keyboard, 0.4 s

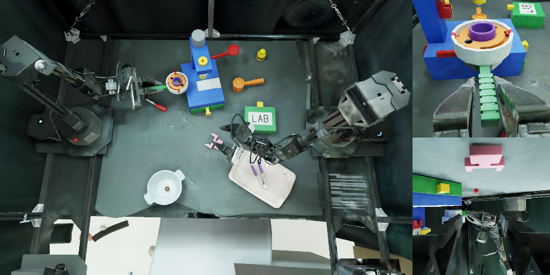R 51 895 261, -81 42 42, -47 -3 -88, 51. L -160 888 441, 95 25 19, 19 0 -98, 16. Camera 983, 1 96 27, 100 -1 0

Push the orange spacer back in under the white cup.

R> a14 r19 w39 q2 l3 L> d12 f2 w2 x16
